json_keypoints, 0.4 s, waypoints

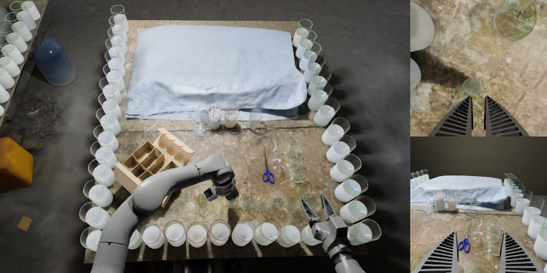R 390 -453 266, 91 9 -40, 10 -100 1, 77. L 463 -155 70, 4 -21 -98, 91 40 -5, 20. Camera 76 -12 1361, 48 -2 -88, -2 -100 1
{"right": {"points": [280.7, -463.4, 314.2, 385.3, -404.5, 266.0, 394.9, -501.0, 266.5]}, "left": {"points": [458.1, -130.4, 187.1, 481.3, -146.9, 68.7, 444.4, -163.3, 70.7]}}

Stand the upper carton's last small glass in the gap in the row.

{"right": {"points": [280.7, -463.5, 314.4, 385.3, -403.8, 266.1, 395.1, -501.7, 266.6]}, "left": {"points": [463.7, -116.6, 254.0, 487.7, -131.1, 135.4, 450.5, -151.4, 137.9]}}
